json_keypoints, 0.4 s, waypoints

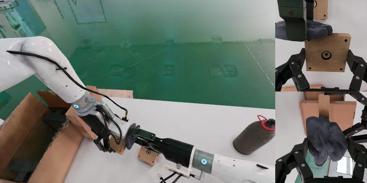R 428 173 168, 22 95 -22, 5 22 98, 74. L 398 226 155, -4 -22 -98, -99 17 0, 79. Camera 215 31 712, 61 24 -75, 24 -96 -12
{"right": {"points": [401.9, 58.7, 194.8, 425.9, 162.6, 122.7, 430.1, 182.9, 213.9]}, "left": {"points": [402.1, 251.5, 271.8, 349.1, 233.9, 154.7, 446.5, 217.3, 154.8]}}

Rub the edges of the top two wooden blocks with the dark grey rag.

{"right": {"points": [385.4, 25.2, 202.1, 410.1, 133.7, 150.1, 412.5, 145.0, 201.6]}, "left": {"points": [410.0, 278.2, 225.7, 377.4, 259.9, 108.0, 435.0, 266.7, 105.3]}}
